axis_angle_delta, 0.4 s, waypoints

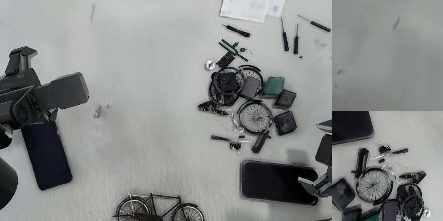R 173 -235 96, 29 41 -86, 89 -46 8, 97. L 367 249 112, 49 -12 -86, -87 -19 -46, 98. Camera 162 37 878, 15 -2 -99, -11 -99 0

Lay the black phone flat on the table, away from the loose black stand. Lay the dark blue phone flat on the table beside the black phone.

right position: -6.9 -0.2 -0.9; rotation: -0.45 0.52 0.73 15.8; gripper: 9.6
left position: -2.9 0.6 -0.4; rotation: 0.45 0.19 -0.87 20.4; gripper: 9.7
